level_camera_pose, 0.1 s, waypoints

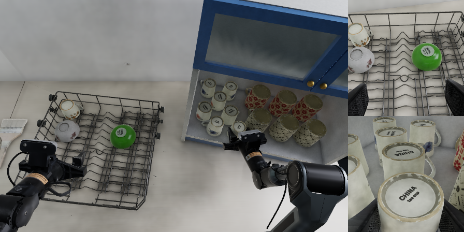R 283 761 406, -17 30 94, 98 1 18, 56. L -276 607 233, 7 64 76, 100 0 -9, 82. Camera 871, 4 85 52, 100 -4 0
R571690352483530594598501518056 L431652308507564576600500491082

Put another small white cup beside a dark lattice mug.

R571690352483529594598500518041 L431652308508564576600499490082
